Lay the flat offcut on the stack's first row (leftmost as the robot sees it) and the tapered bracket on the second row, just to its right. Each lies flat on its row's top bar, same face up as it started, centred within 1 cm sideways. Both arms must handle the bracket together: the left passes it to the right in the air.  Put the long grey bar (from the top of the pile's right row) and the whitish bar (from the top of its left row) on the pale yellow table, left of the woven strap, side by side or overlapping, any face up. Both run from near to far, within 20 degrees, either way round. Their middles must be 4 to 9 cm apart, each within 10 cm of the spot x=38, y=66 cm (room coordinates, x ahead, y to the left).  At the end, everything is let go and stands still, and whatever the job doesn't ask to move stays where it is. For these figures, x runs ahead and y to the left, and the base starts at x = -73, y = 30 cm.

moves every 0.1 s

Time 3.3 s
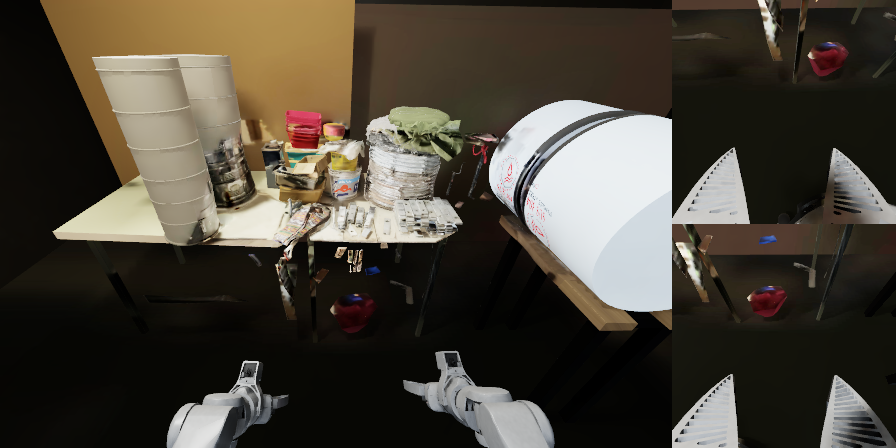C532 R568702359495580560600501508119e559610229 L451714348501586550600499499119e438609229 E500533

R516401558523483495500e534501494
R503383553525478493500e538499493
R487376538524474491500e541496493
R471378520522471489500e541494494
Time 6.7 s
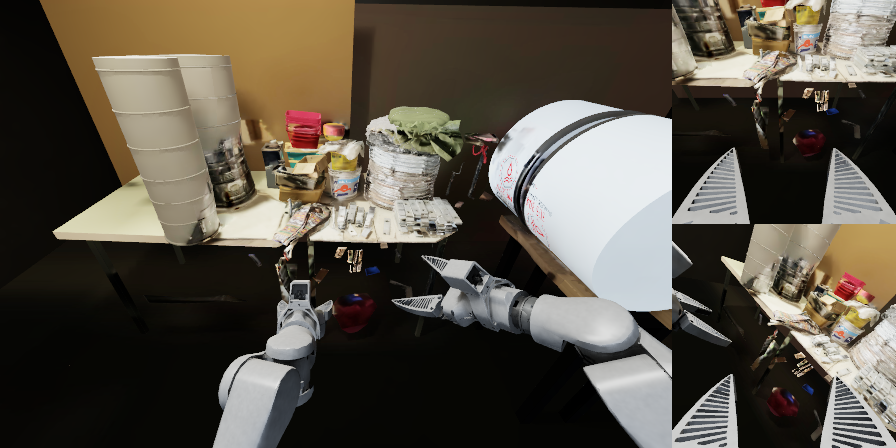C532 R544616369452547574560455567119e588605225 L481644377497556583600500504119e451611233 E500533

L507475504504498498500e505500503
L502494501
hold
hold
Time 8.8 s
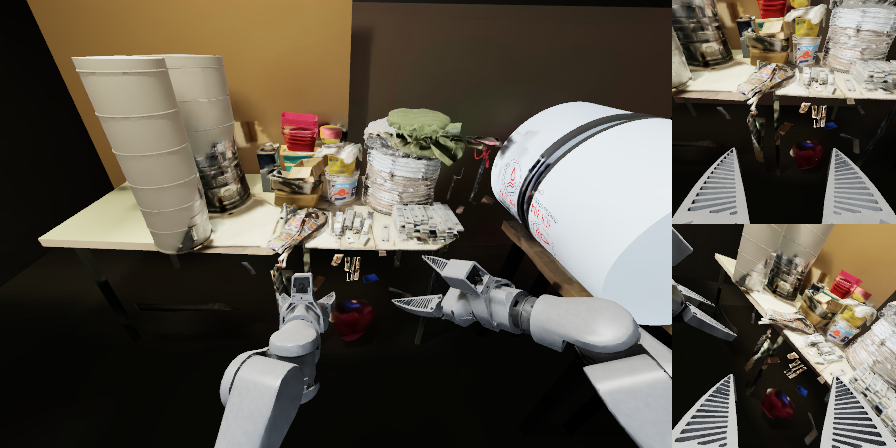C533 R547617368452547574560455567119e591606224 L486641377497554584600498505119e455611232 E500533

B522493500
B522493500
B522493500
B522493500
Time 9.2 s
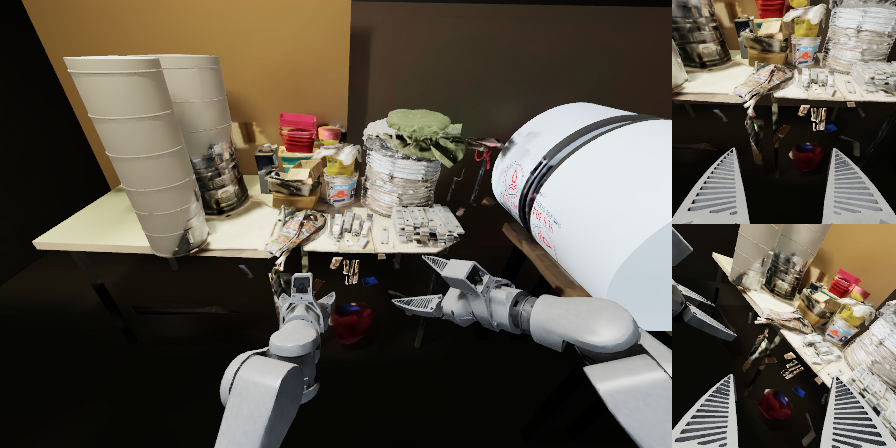C532 R545613371453547575560455566119e588602226 L484637380498554584600498504119e452608236 E500533

B522493500
B522493500
B522493500
B522493500
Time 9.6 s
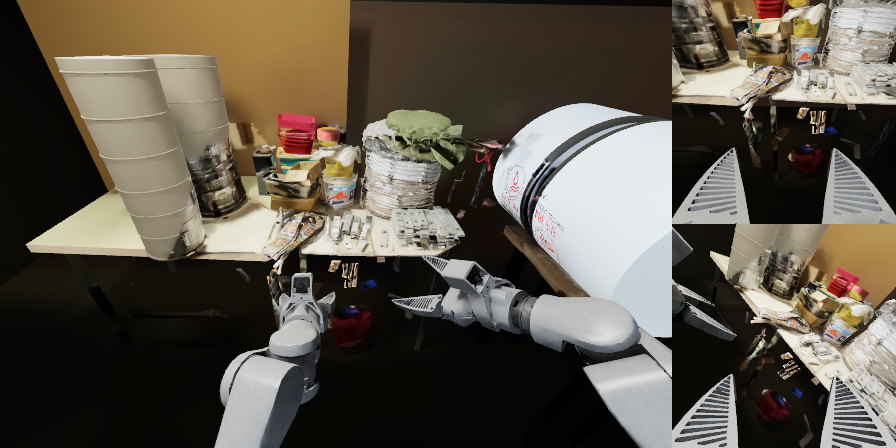C533 R545615368453547575560455566119e589604224 L484639378498554584600498504119e452609234 E500533

B522493500
B522493500
B521493500
B521492500
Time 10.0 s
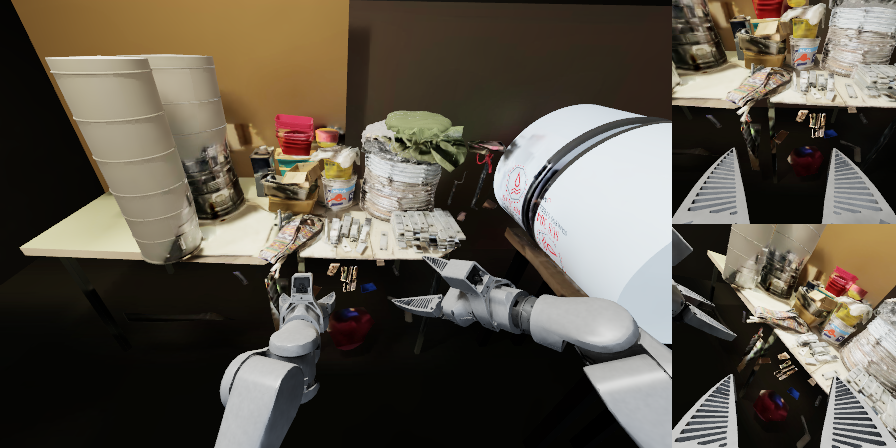C531 R544613370453547575560455566119e587602226 L483636380498554584600498504119e451607236 E500533

B521492499
B522492499
B522493500
B522493500
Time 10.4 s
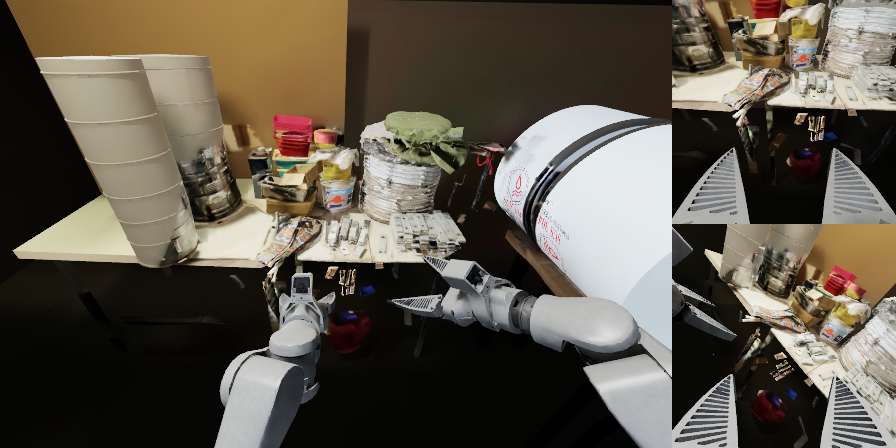C533 R544616369452547574560455567119e589605225 L483640378497554584600498505119e452610234 E500533

B522493500
B522493500
B522493500
B522493500
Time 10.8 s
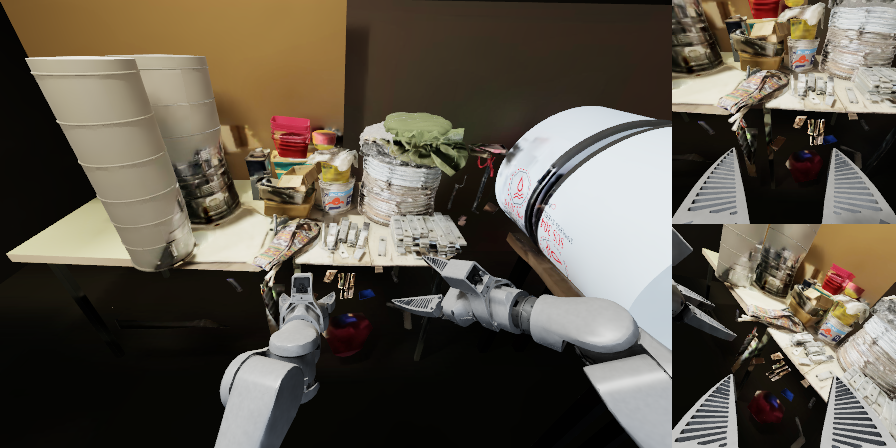C533 R542613370453547575560455566119e585602225 L481637379498554584600498504119e448607235 E500533

B522493500
B522493500
B522493500
B522493500
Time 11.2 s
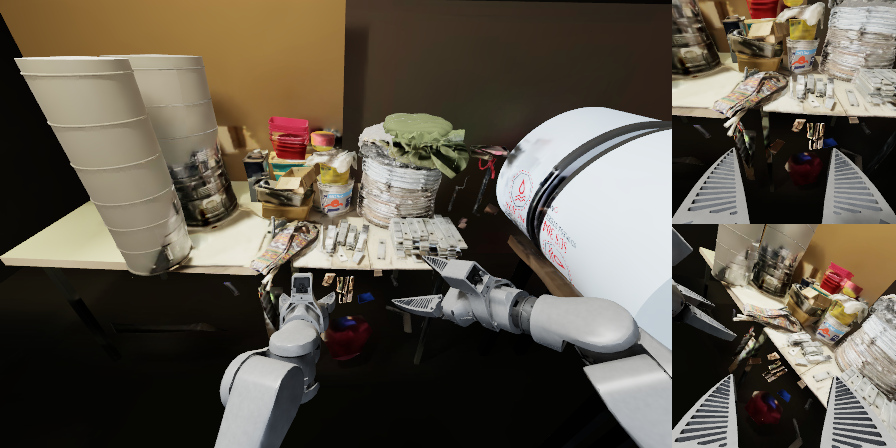C532 R545617370453547575560455566119e588606226 L484641380497554584600498504119e452611236 E500533

B522493500
B522493500
B522492500
B522492500
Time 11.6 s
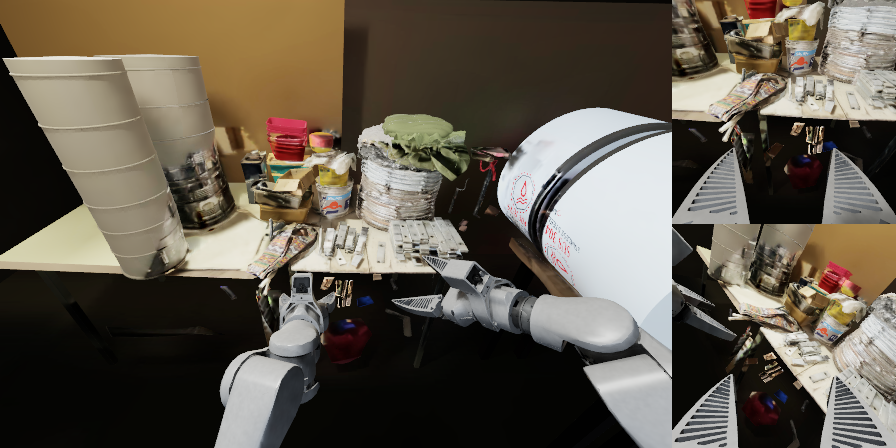C532 R544617366453547575560455566119e587606221 L483641376498554584600498504119e450612231 E500533

B522492500
B522493500
B522493499
B522493499
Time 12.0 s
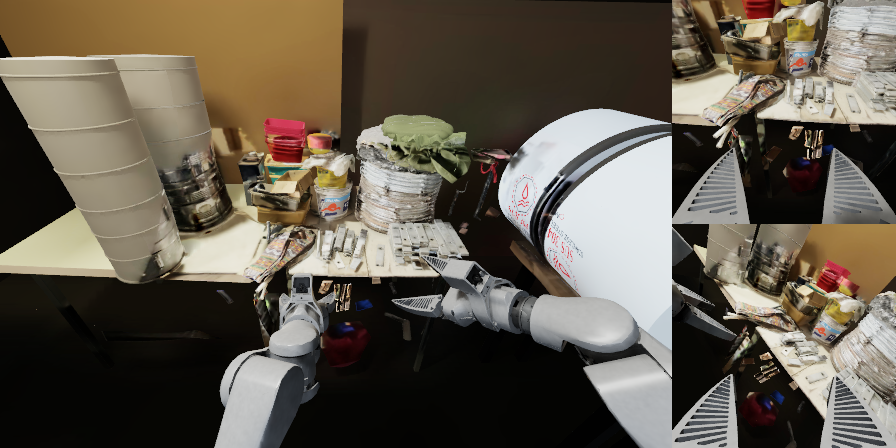C532 R548617370452547575560455566119e591606226 L486641380497554584600498504119e454611235 E500533

B522493500
B522493500
B522493500
B522493500
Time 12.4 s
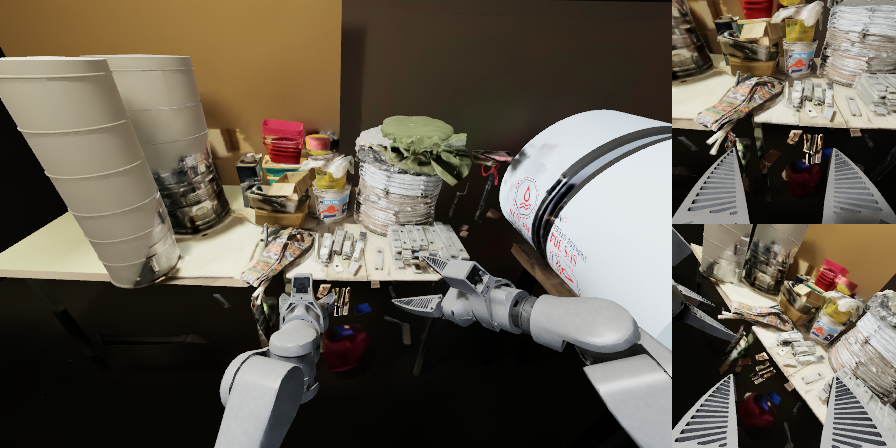C531 R545613373452547574560455567119e590602229 L484636382497554584600498505119e453607237 E500533

B521493500
B521493500
B521493500
B522493499
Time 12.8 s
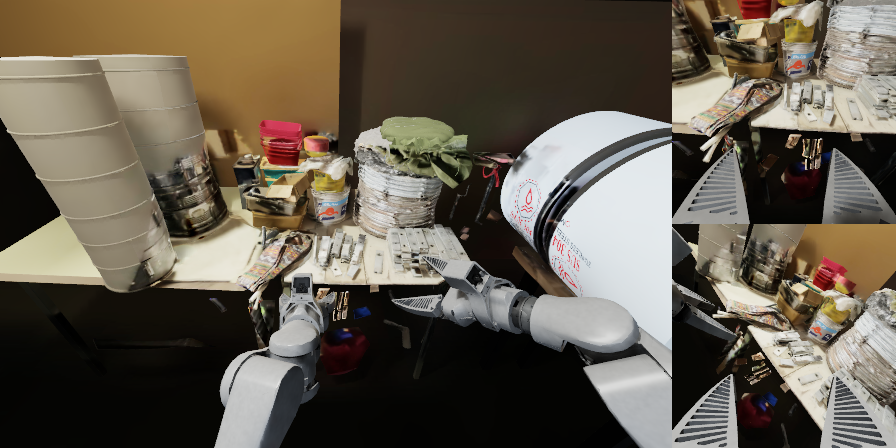C533 R545615369453547575561455566119e587604224 L484639379498554584600498504119e450609235 E500533

B522493500
B522492500
B522492500
B522492500
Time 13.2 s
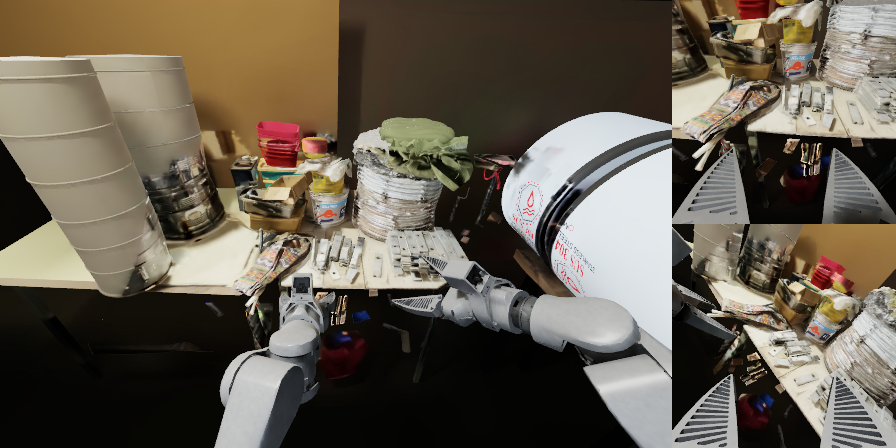C532 R550617372453547575560455566119e593606228 L489640382497554584600498504119e456611237 E500533

B522493500
B522493500
B522493500
B522493500
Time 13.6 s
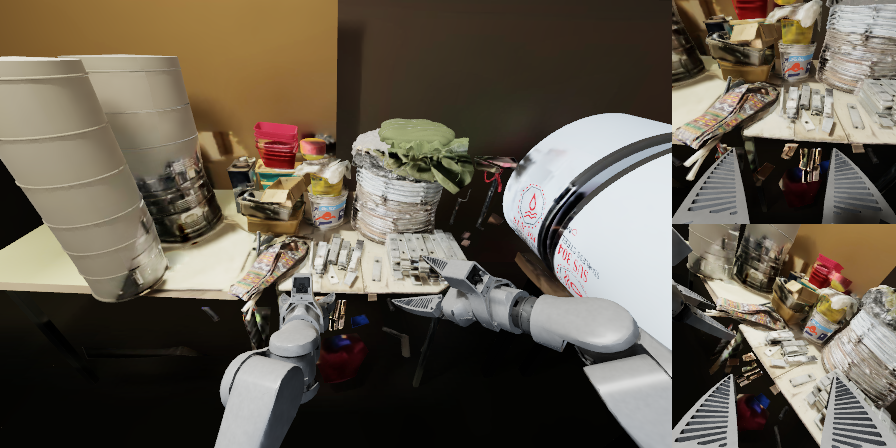C532 R544617369452547574560455567119e589606225 L483641378497554584600498505119e452611234 E500533

B522493499
B522493499
B522493500
B522493500
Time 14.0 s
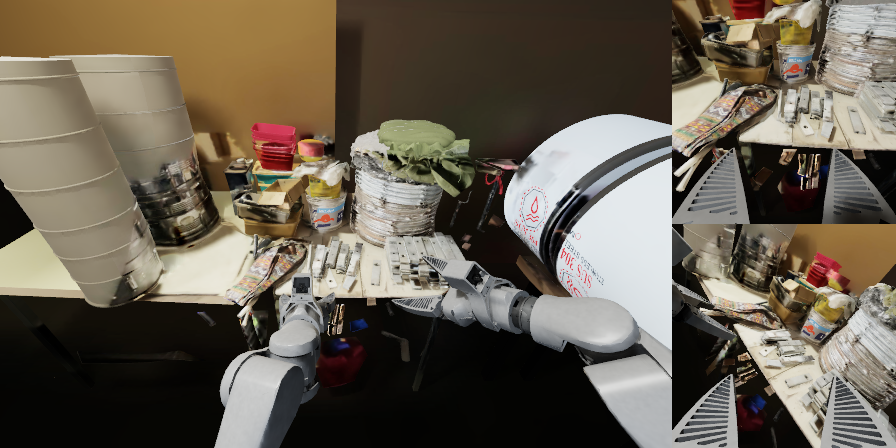C532 R545615366453547575560455566119e588604222 L484639376498554584600498504119e451609232 E500533

B522493500
B522493500
B522493500
B522493500
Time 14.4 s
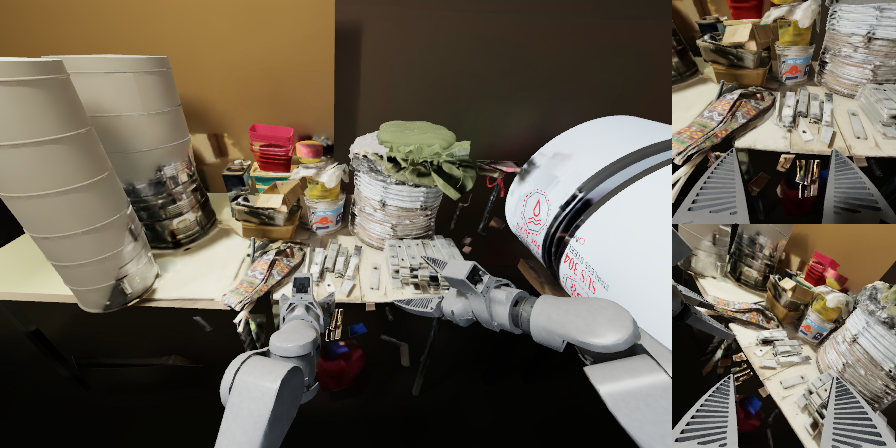C532 R546620371452547574560455566119e590609226 L485643380497554584600498505119e453614236 E500533

B522492500
B521492500
B521492500
B521493500
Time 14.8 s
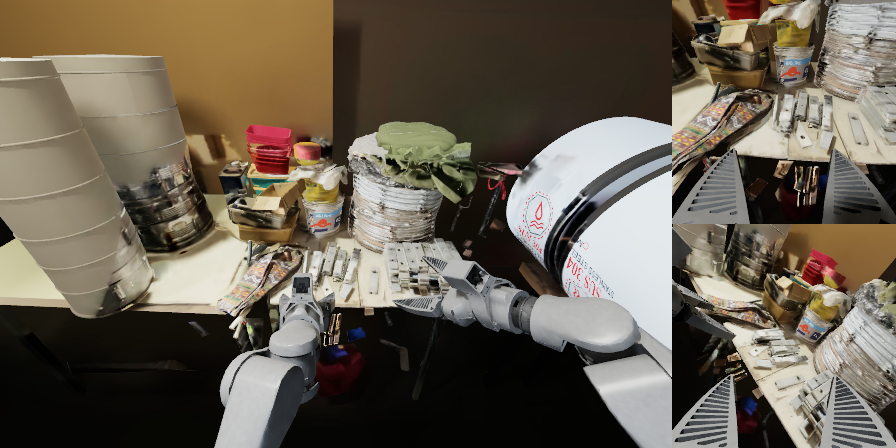C532 R541614368452547574560455566119e585603224 L480638377497554584600498505119e448608233 E500533

B522493500
B522493500
B522493500
B522493499
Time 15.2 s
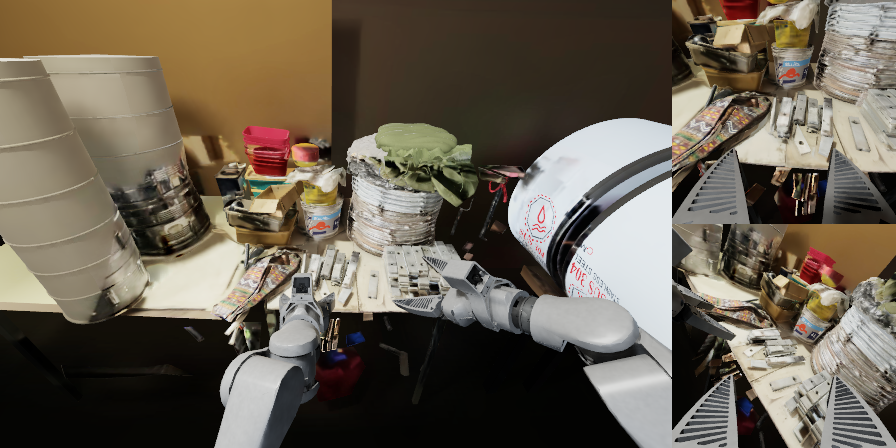C532 R544614371453547575561455566119e586603226 L483638381498554584600498503119e449608237 E500533

B522493500
B522493500
B522493500
B522493499
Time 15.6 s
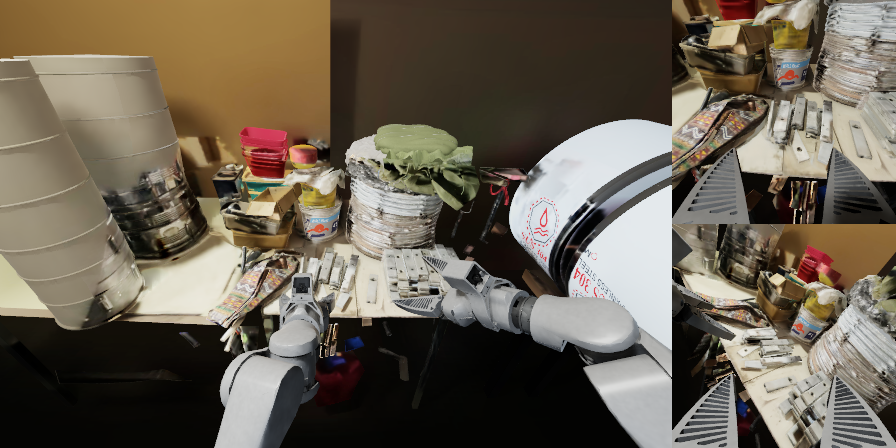C532 R540613369453547575560455566119e583602225 L479637379498554584600498504119e446607235 E500533

B522493500
B517494500
B512495500
B508496500
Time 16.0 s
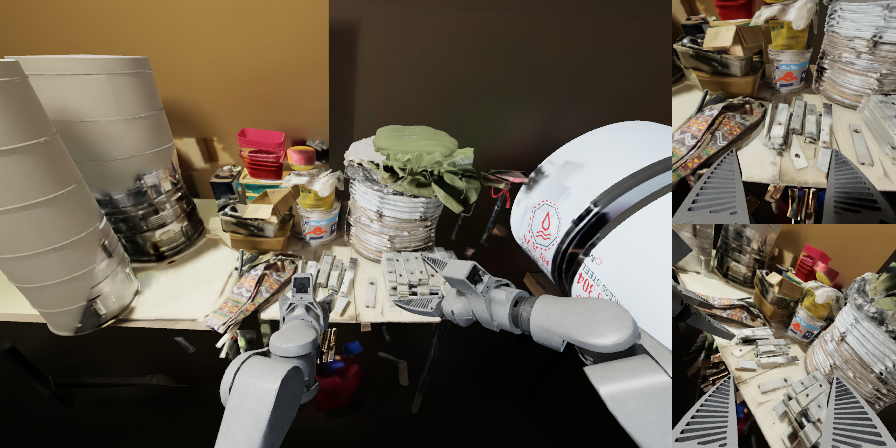C532 R546616366453547575560455566119e589605222 L484640376497554584600498504119e452610232 E500533

B505497500
hold
hold
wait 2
L501503503e501500504
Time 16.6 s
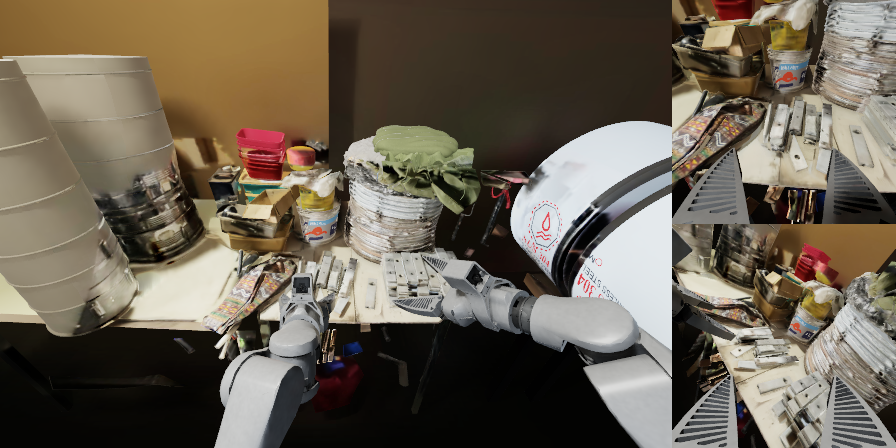C532 R545616366453547575560455566119e589605222 L484640376497554584600498504119e453610232 E500533

L505510509499498500500e505500510
L510520517499495500500e510500519
L516527521499492499500e514499525
L517531521498491499500e515498528
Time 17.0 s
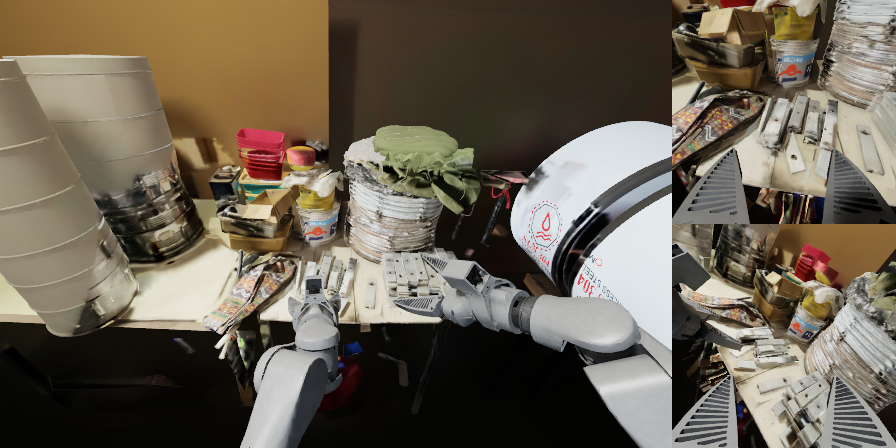C532 R545616366453547575560455566119e589605222 L488649382490556582599498513119e456610239 E500533

L516531517498490499500e516497529
L514529513498491500500e515496527
L510524507498493500500e512496521
L506514504498495500500e508497514
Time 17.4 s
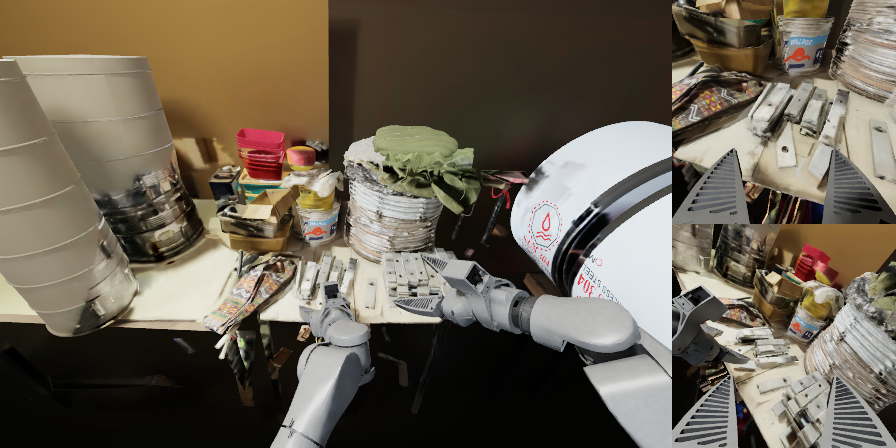C532 R545616366453547575560455566119e589605222 L493659385481558579597499524119e461609248 E500533

L503505502e504498507
L502501502
hold
hold
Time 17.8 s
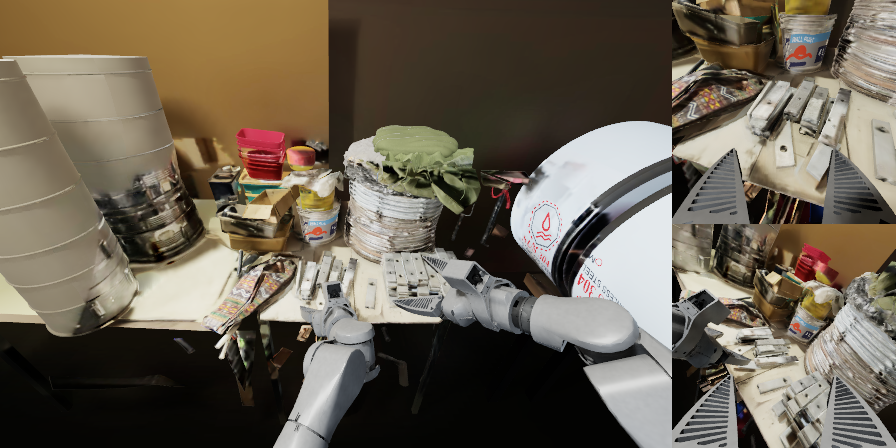C532 R545616366453547575560455566119e589605222 L493660386480559578597499526119e462608249 E500533

hold
L501503500500500499460
L501505501500500500460
L500506502500500500460
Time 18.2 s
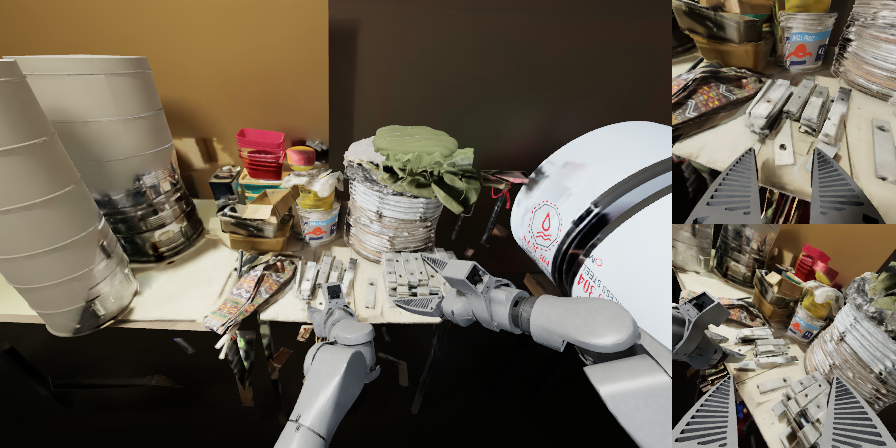C532 R546616366453547575560455566119e589605222 L493661386480559578597499526070e463608250 E500533

L500505502500500500467
L500504502500500500476
L500503502500500500495
L500502502
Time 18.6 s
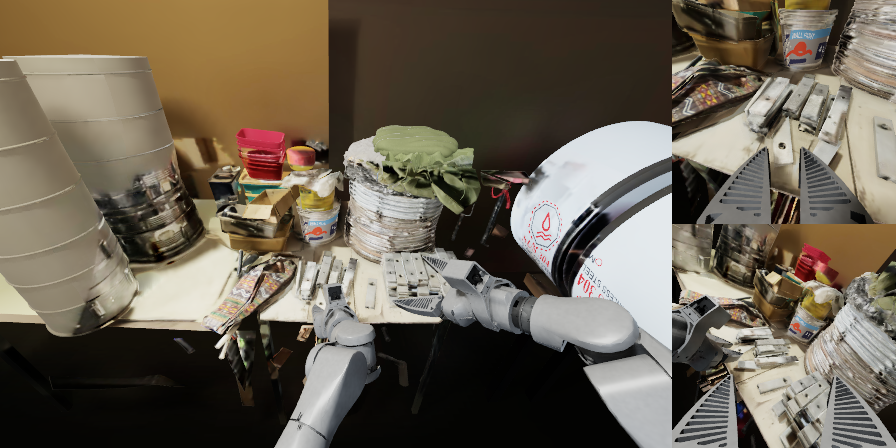C532 R546616366453547575560455566119e589605222 L494662387480559578597499526040e463608250 E500533

L499502502
L499503501
L499503501
L499504501
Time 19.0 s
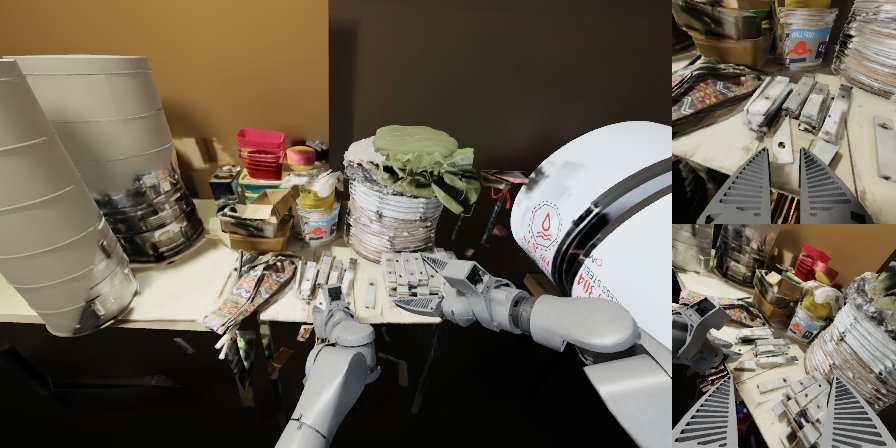C532 R546616366453547575560455566119e589605222 L494663387480559578597499526040e463608250 E500533

L499503502
L498503502
L498503502
L499504501
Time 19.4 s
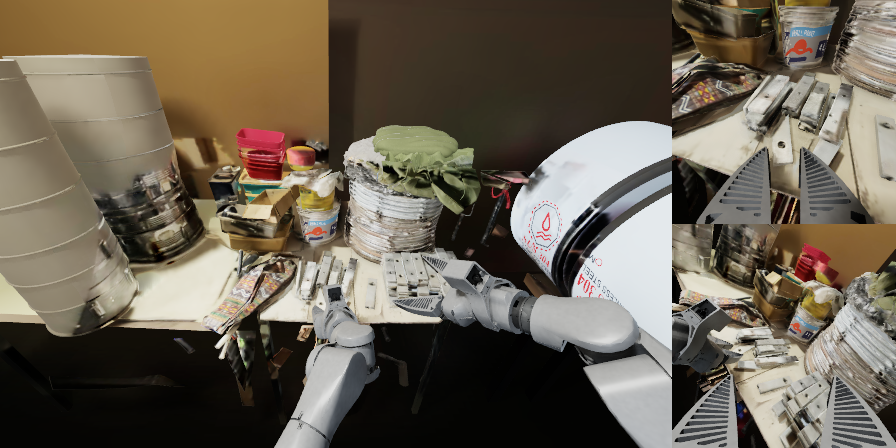C532 R546616366453547575560455566119e589605222 L494664387480559578597499526040e462608251 E500533

L499504501
L498503502
L498503502e494500504
L498502501
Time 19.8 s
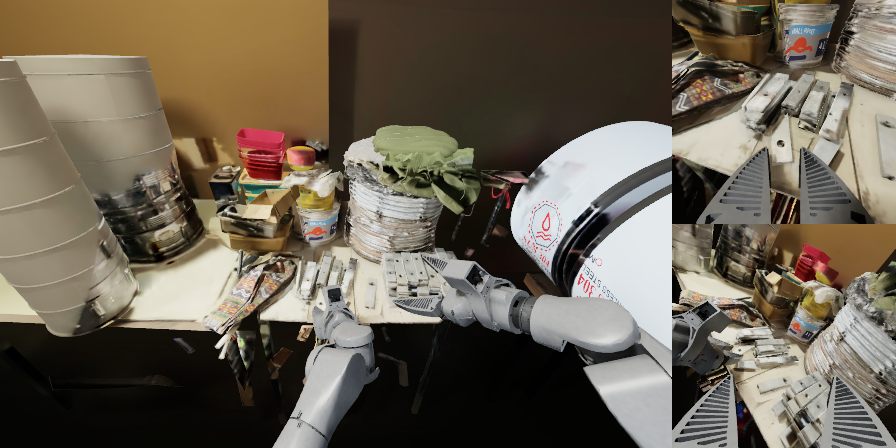C532 R546616366453547575560455566119e589605222 L494665388480559578597498526040e462608252 E500533

L497501501
hold
hold
hold
L499501500500500500460
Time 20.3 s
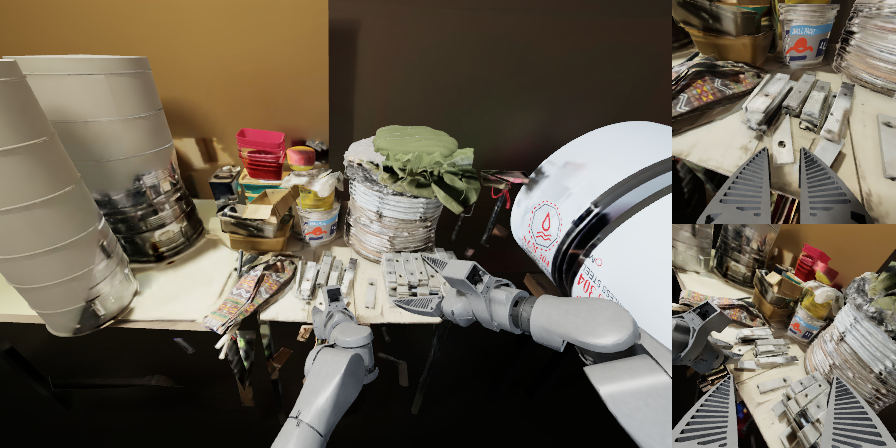C532 R546616366453547575560455566119e589605222 L493665388480559578597499526033e461608252 E500533

L500501500500500500460
L500501500500500500475
L500501500500500500475
L500501499500500500475
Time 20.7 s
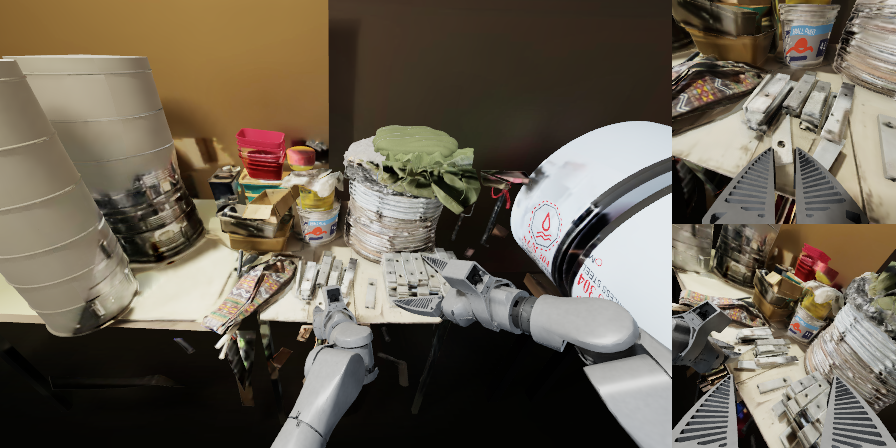C532 R546616366453547575560455566119e589605222 L493665388480559579597498526026e460608251 E500533

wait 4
L497496501504502502490e494502494
L495483501513508507490e479506480
L503465496523517512490e462507465
L525457479527526514490e452505456
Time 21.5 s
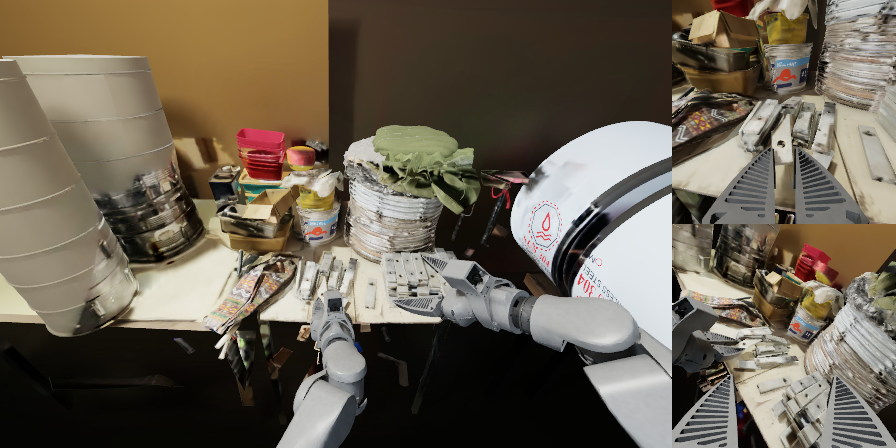C532 R546616366453547575560455566119e589605222 L496655387490537592599505509026e452610244 E500533

L545462461523529512490e454500457
L540477461514522508490e467498469
L518491479506510504490e485498486
L503497495502503501490
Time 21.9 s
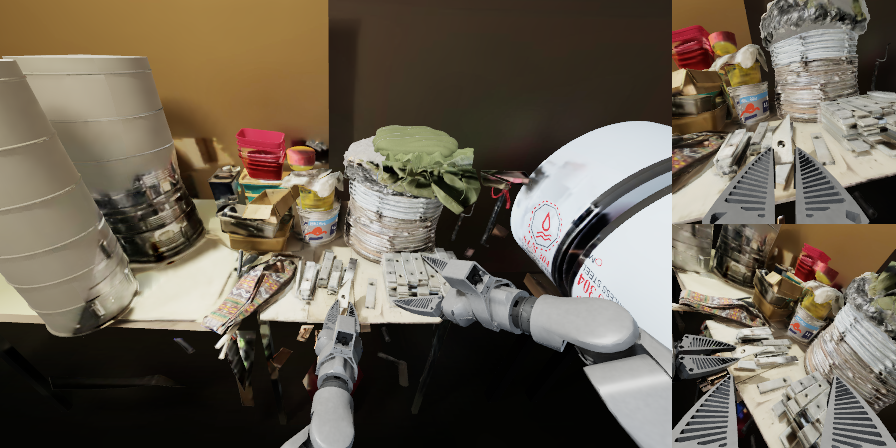C532 R546616366453547575560455566119e589605222 L508647376511521597598514486026e441609233 E500533

L501497500
L500498501
L500498501
L500498501
L500498501
L500498501
L500498501
L500498501
L499498501
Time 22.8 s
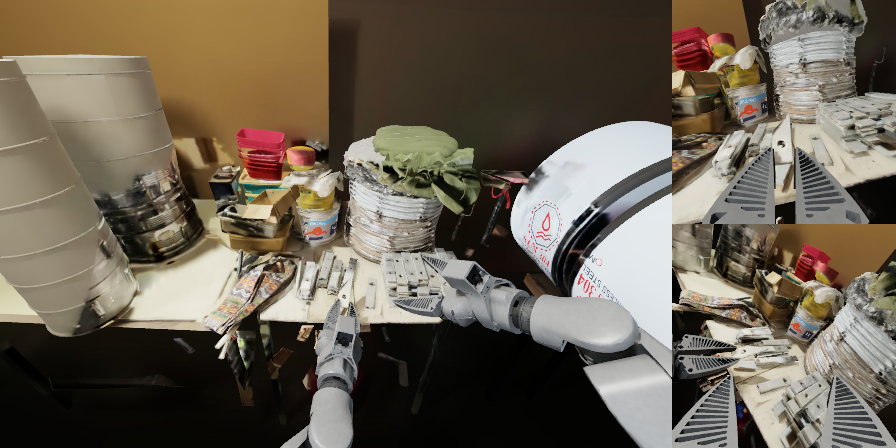C532 R546616366453547575560455566119e589605222 L509647376511520597598514486026e440609233 E500533

hold
hold
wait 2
L504496504501502501490e499500504
L514487513506508503490e491499515
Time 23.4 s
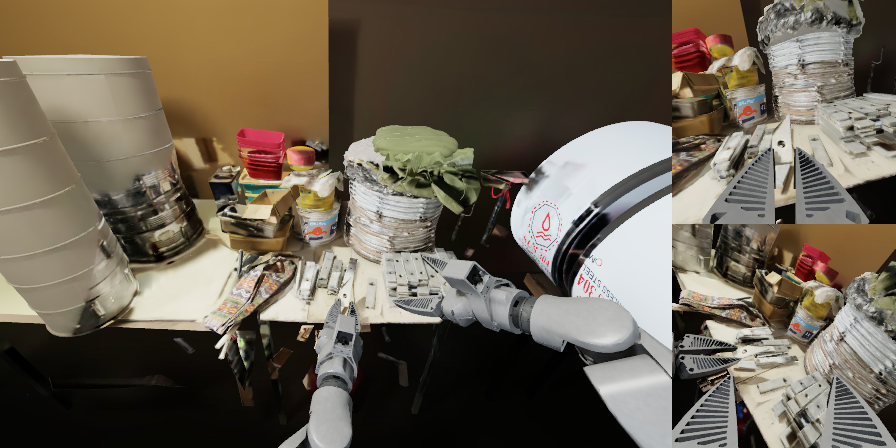C532 R546616366453547575560455566119e589605222 L510645377514519597597515483026e439609235 E500533

L525475523512516505490e481496529
L533467527517524509490e471492542
L534464527519530513490e464485552
L528467522520533518490e459477558
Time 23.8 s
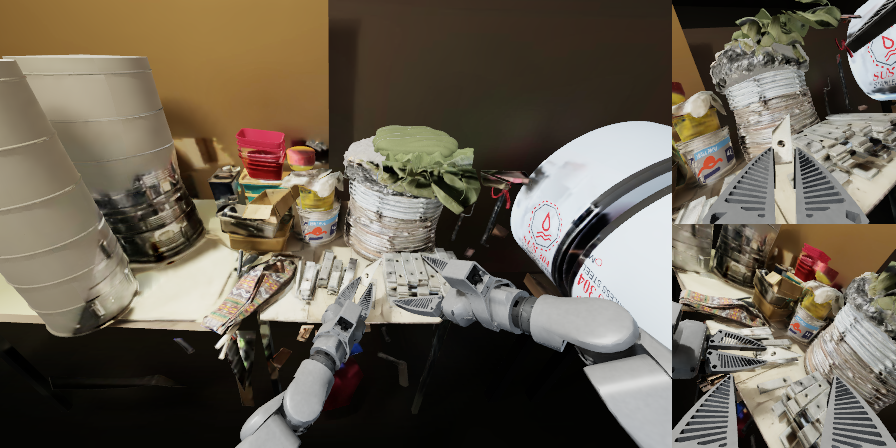C532 R546616366453547575560455566119e589605222 L524634385547502588583534455026e428605251 E500533

L514474515520533522490e458468559
L497485508518532526490e458461555
L477494505516529528490e460456548
L462500504513524527490e465455540
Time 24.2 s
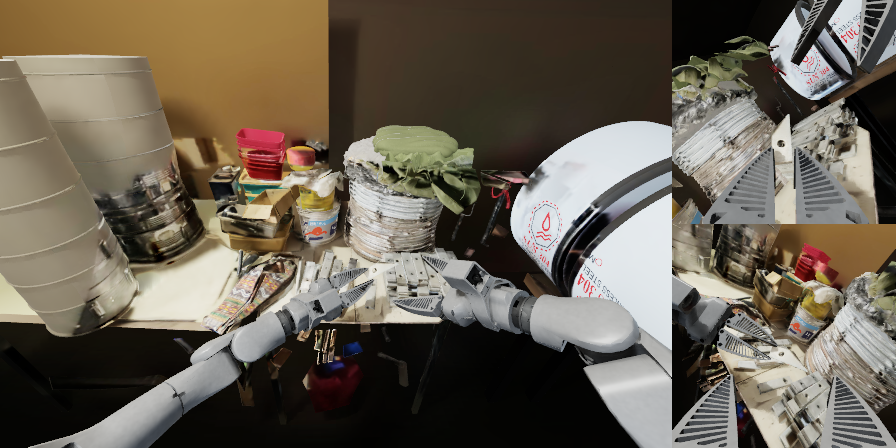C532 R545616366453547575560455566119e589605222 L523630385580507559540568438026e413591270 E500533

L454503504510519525490e471458531
L456503504507513520490e479466522
L468501504504507512490e487478512
L486500503502503505490e495491506
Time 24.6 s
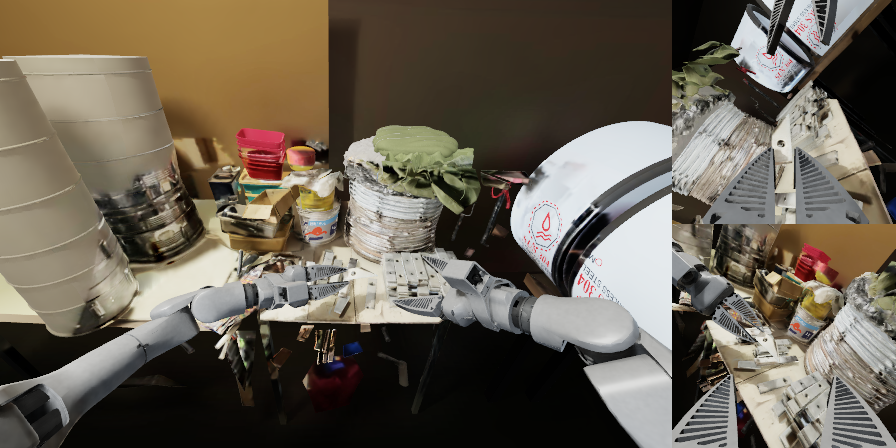C532 R545616366453547575560455566119e589605222 L509631386586522547512579440026e405579278 E500533

L496500502
hold
hold
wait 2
R497499502501499499500e501500502
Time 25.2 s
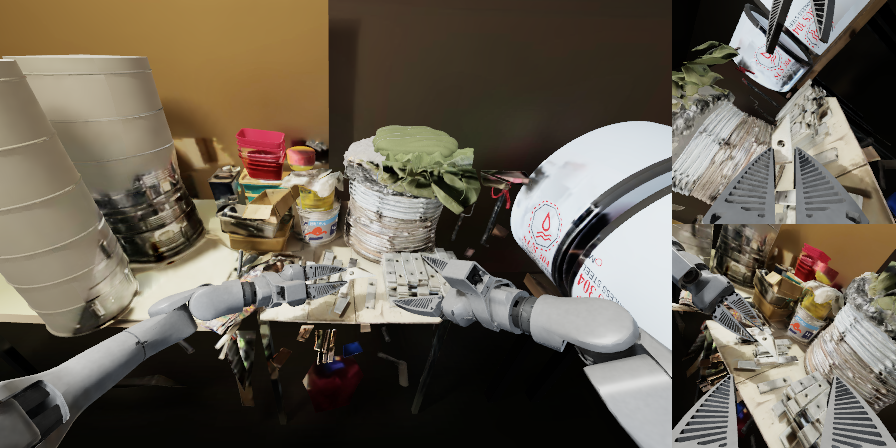C532 R545616366452547575560455566119e589605223 L509631387586522546511580441026e405579279 E500533

R488498510504496497500e502501510
R476498520507491494500e505501521
R468497528510487492500e507500532
R462497531513483489500e510499540
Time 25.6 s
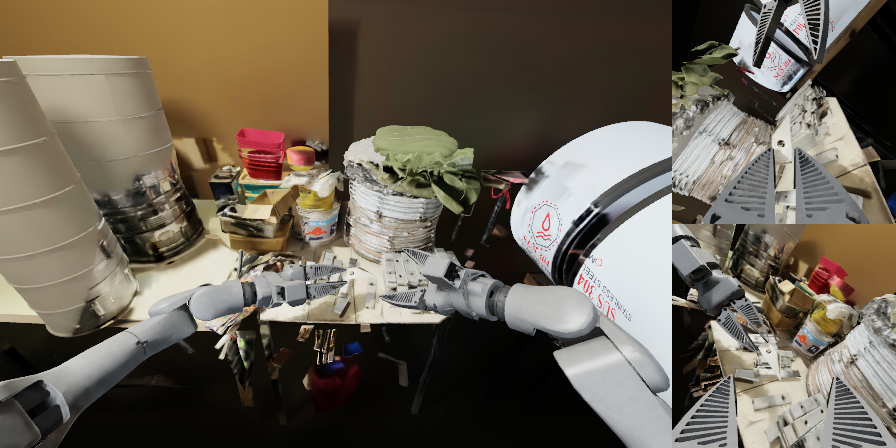C532 R534616374445544571545444569119e591605231 L509631387586522546511580441026e405579279 E500533

R460500531514481487500e511496544
R462505528514480485500e513492547
R468510523513480484500e513489546
R477515518512481484500e513487543
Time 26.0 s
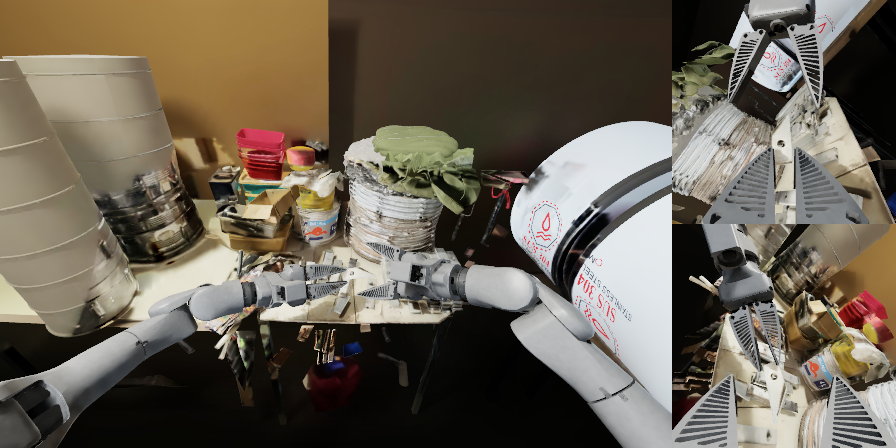C532 R518621382435545561512427567119e596602248 L509632387586522546511580441026e405579279 E500533

R487517514510483485500e512485538
R495518511508485486500e511486532
R500514508506489489500e509488524
R502508506504494493500e506492515
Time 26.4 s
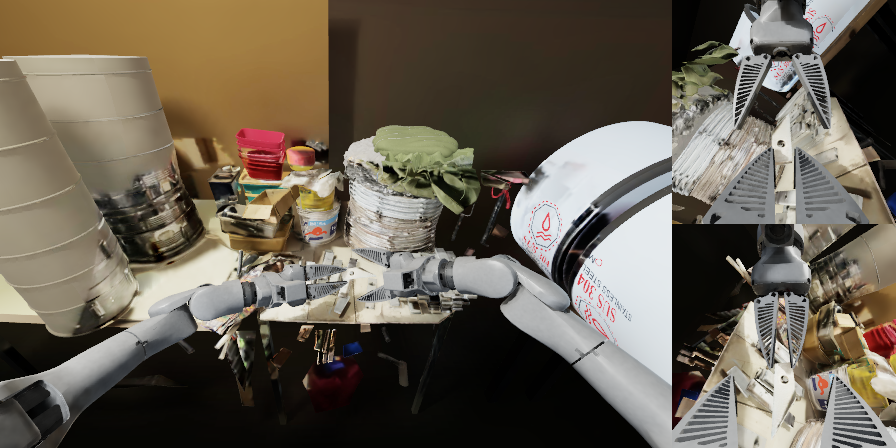C532 R516629385432551553487421560119e600597259 L509632387586522546511580441026e405579279 E500533

R502502504502497497500e503496506
hold
hold
hold
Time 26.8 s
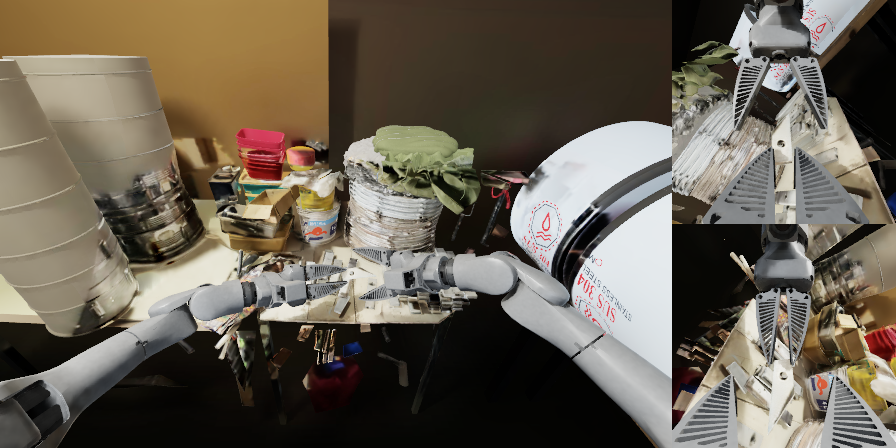C532 R516629386432552552485420559119e600596260 L509632387586522546511580441026e405579279 E500533

hold
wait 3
R499501500500500500460
R499502501500500500460
R499502502500501500460
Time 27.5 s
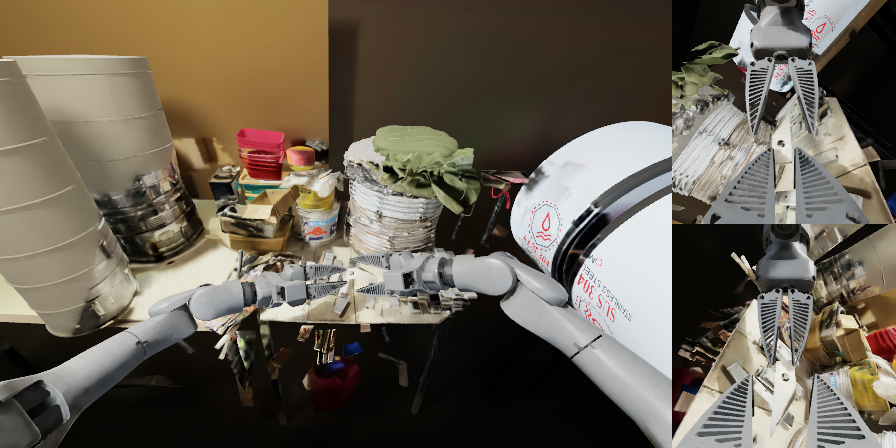C532 R516630386432552552485421559070e600596260 L509632387586522546511580441026e405579279 E500533

R498501502501501500469
R498501502500500500477
R498502501
R499501502
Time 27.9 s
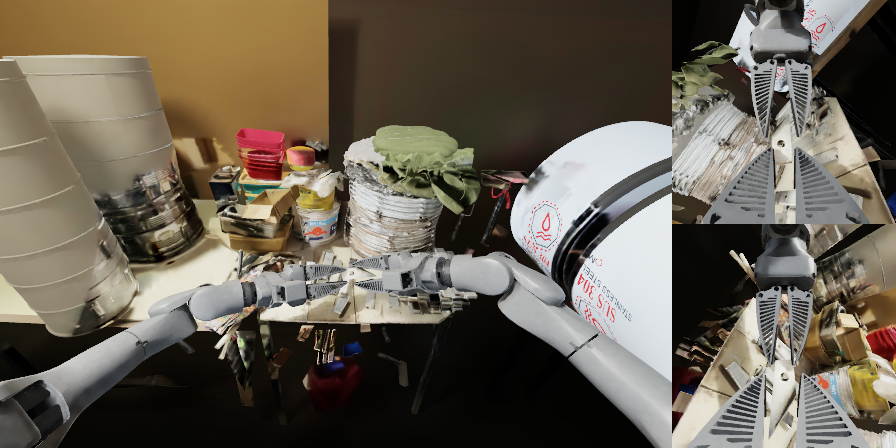C532 R516630387432552552485421559042e600597261 L509632387586522546511580441026e405579279 E500533

R498501501
R497501501
R497501501
R498501502
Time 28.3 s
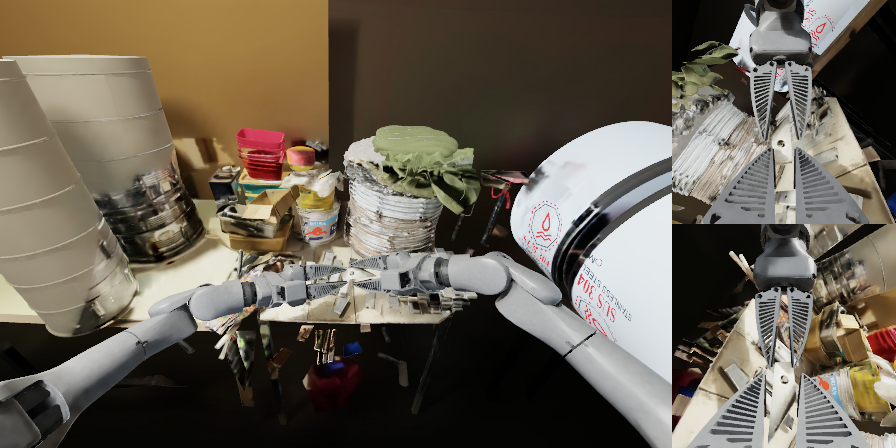C532 R515630387432552552485421559042e599597261 L509632386586522546511580441026e405579279 E500533

R500501502
hold
hold
hold
hold
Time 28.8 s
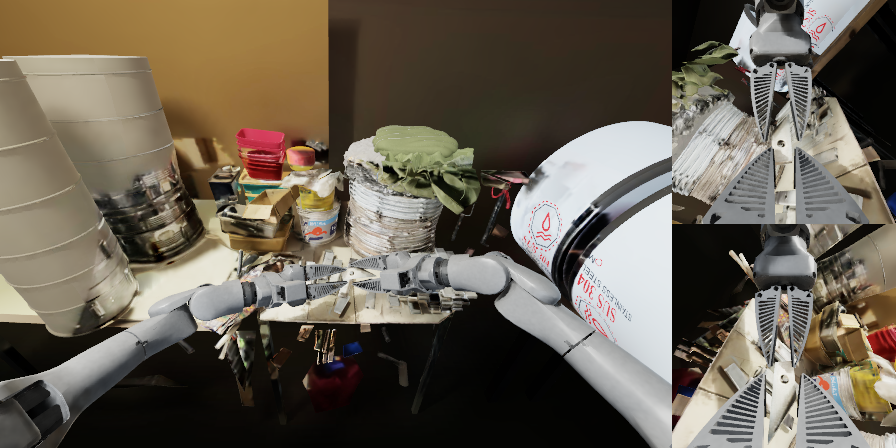C532 R515631387432552552485421559042e599597262 L509632386586522546511580441026e405579279 E500533

R500500500501500500460
R500500500501500500460
R500500500500501500473
R500500500500501500473
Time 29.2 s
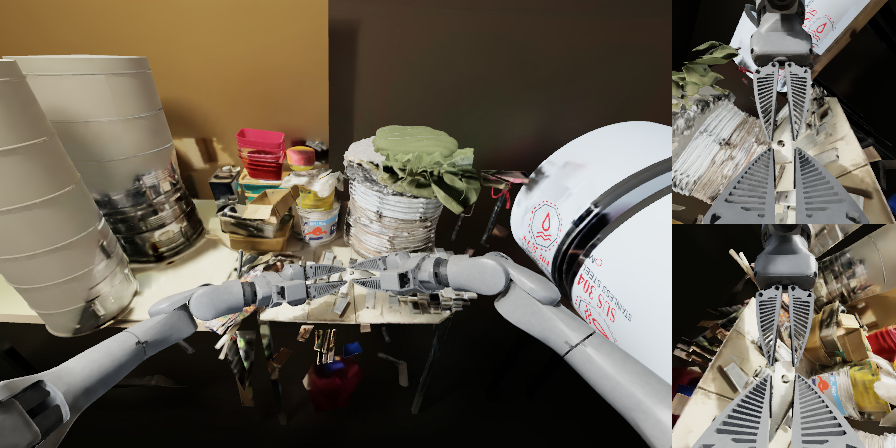C532 R515631387433552553484420559028e599597262 L509631387586522547511580441026e405579279 E500533

R500500500500500500473
hold
hold
hold
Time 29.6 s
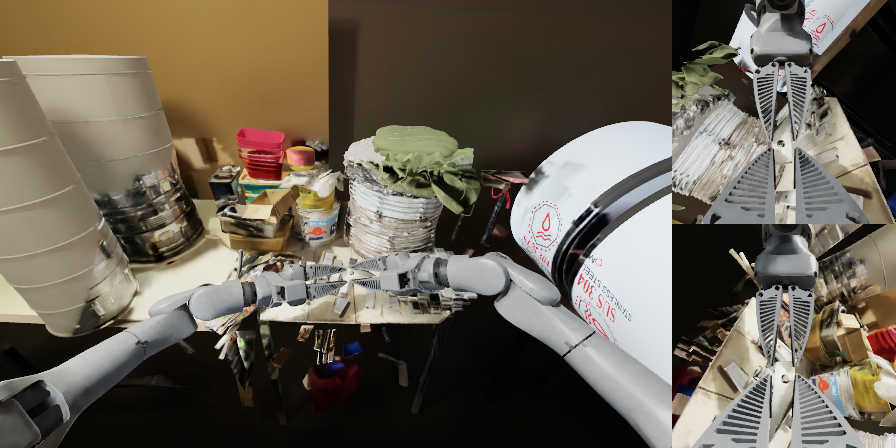C532 R515631387433552552484420558028e599597261 L509631387586522547511580441026e405579279 E500533

hold
L500500499500500500522
L500500499500500500522
L501499500500500500520
hold
